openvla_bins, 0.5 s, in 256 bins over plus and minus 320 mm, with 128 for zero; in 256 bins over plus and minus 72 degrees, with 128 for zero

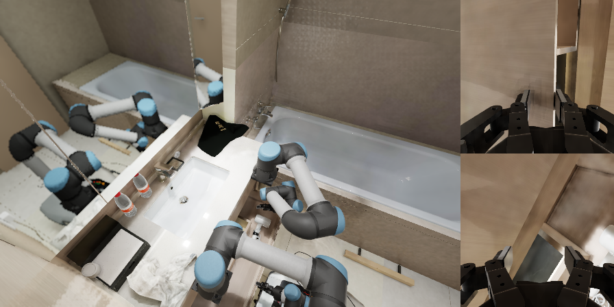R 219 378 1501, -66 22 72, 74 33 58, 60. L 178 797 1302, -77 3 63, -44 -75 -50, 29. Camera 1742, 0 -66 -75

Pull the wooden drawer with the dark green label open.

128 128 128 128 128 128 179 130 129 128 128 128 128 87
